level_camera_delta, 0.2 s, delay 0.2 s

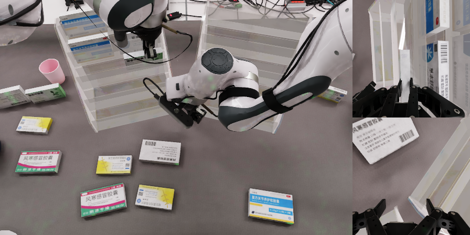R -14 745 474, -27 94 22, -74 -34 58, 88. L -113 573 589, -16 96 23, -22 -26 94, 19. Camera 799, -3 86 52, 100 4 0

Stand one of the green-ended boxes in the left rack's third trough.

R499510498498500500501 L499501494499499498499
